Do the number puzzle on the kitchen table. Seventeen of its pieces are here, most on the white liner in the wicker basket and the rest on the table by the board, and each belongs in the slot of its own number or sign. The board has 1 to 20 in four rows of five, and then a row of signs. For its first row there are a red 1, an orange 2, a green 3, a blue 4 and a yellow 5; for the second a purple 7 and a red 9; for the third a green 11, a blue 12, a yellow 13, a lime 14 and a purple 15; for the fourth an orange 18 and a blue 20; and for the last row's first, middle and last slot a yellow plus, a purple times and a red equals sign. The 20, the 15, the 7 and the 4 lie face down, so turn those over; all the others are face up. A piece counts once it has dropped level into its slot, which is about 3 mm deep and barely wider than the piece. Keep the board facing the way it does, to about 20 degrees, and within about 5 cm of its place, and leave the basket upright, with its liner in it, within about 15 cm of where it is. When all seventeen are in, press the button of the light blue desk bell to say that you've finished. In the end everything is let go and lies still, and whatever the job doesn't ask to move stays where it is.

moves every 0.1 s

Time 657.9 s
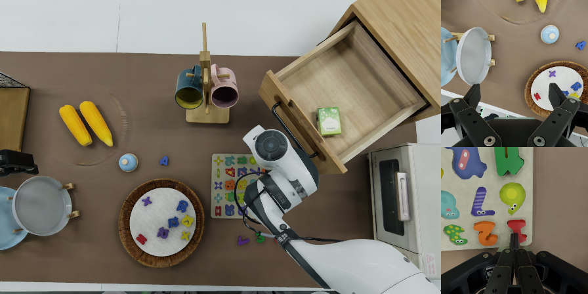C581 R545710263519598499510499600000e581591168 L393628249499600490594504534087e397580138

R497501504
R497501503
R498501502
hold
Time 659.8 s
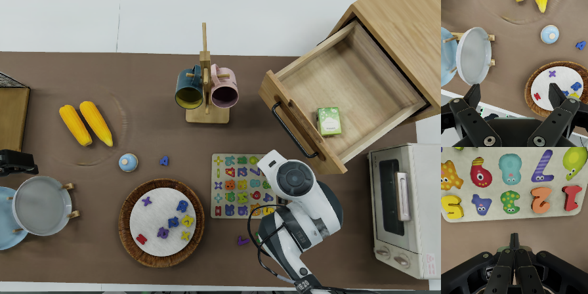C581 R554701242517598496510502599000e585580147 L393628249499600490594504534087e397580138

R538483466
R535484471
R527487477
R521489481
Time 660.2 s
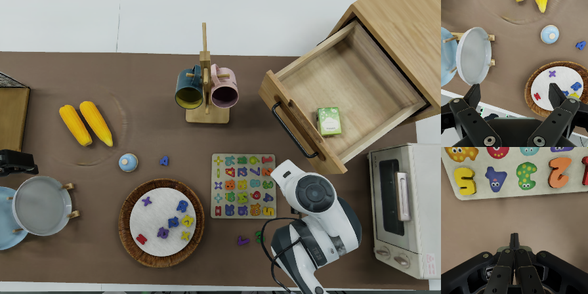C581 R562698236518598497510502600000e587578139 L393628249499600490594504534087e397580138

R515492485
R511494488
R509494491
R508494492
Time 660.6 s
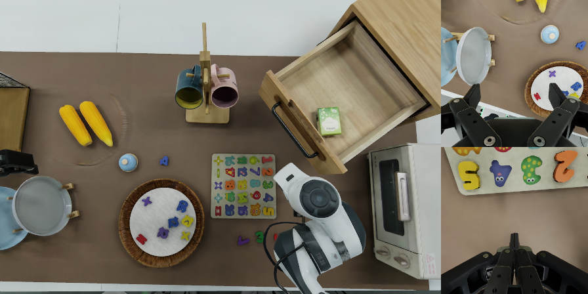C581 R563698234518598497510501600000e587577136 L393628249499600490594504534087e397580138

R508494493
R507495493
R504496495
R502497497
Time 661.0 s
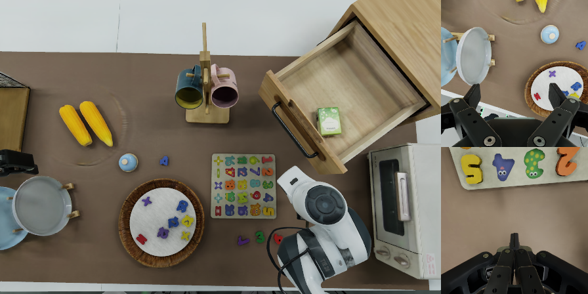C581 R565696233518598498510500600000e588577133 L393628249499600490594504534087e397580138

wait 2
R498502501
R498502501
R498502501
R498502502
R498502502
R498502502
R498502502
